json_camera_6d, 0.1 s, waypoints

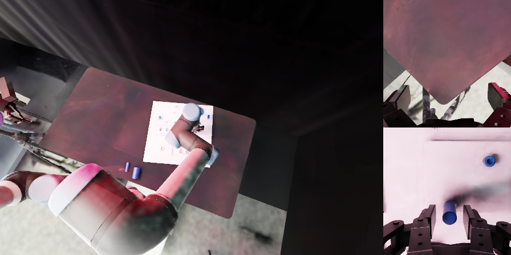R 0 20 957, -1 30 95, 100 8 -2, 31. L -725 -64 730, 0 30 95, 51 82 -26, 85. Camera 976, 0 -30 -95
{"right": {"position": [0.000, 0.020, 0.957], "rotation": [0.087, -0.950, 0.299, 0.996, 0.085, -0.020], "gripper": 0.031}, "left": {"position": [-0.725, -0.064, 0.730], "rotation": [0.857, -0.490, 0.159, 0.515, 0.818, -0.256], "gripper": 0.085}}

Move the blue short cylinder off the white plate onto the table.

{"right": {"position": [-0.001, 0.022, 0.959], "rotation": [0.092, -0.950, 0.298, 0.996, 0.090, -0.020], "gripper": 0.032}, "left": {"position": [-0.725, -0.064, 0.730], "rotation": [0.857, -0.490, 0.160, 0.515, 0.818, -0.255], "gripper": 0.085}}
